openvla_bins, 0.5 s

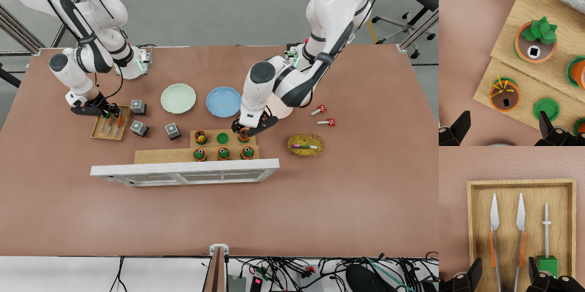R -571 -162 991, 1 41 91, -100 -8 5, 62. L 121 -82 849, 0 36 93, -87 45 -18, 87. Camera 935, -2 -33 -94

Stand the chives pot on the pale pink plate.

128 128 128 128 128 128 179 129 128 129 128 127 129 254
